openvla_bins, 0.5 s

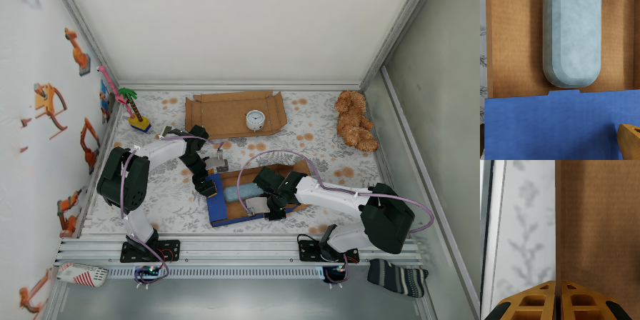R 93 188 927, -24 51 83, -20 -86 47, 2. L -102 89 974, 46 65 60, 17 60 -78, 93. Camera 946, 0 -50 -87

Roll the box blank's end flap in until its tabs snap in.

128 129 128 128 128 126 0 118 127 130 112 92 82 253
